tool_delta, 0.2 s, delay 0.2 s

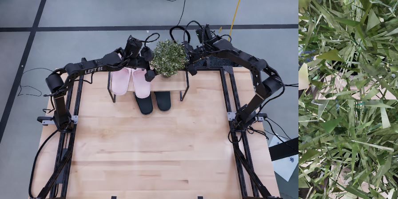R 116 823 553, -87 48 -13, -14 1 99, 60. L 41 824 542, 87 48 14, 16 -1 -99, 68. Camera 1050, -1 92 40, 100 2 0

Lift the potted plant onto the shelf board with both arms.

R496501503501501500495 L497499503500500501494
